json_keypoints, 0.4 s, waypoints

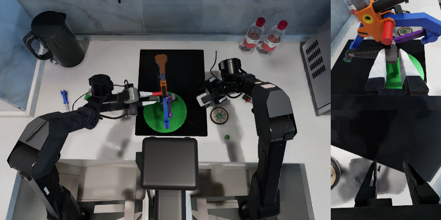R 449 -196 59, 27 42 -87, 78 43 45, 36. L 370 25 207, 19 -93 -30, -97 -13 -21, 15. Camera 74 -20 929, 32 0 -95, -4 -100 -1
{"right": {"points": [417.1, -246.7, 162.8, 427.7, -208.4, 46.2, 471.0, -184.2, 71.3]}, "left": {"points": [346.6, 137.3, 243.2, 352.7, 22.9, 203.3, 387.0, 27.6, 210.7]}}

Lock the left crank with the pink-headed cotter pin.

{"right": {"points": [415.2, -230.7, 179.1, 407.9, -129.5, 109.2, 458.7, -125.2, 132.6]}, "left": {"points": [346.5, 137.5, 243.1, 360.1, 24.2, 204.8, 379.5, 26.8, 208.9]}}
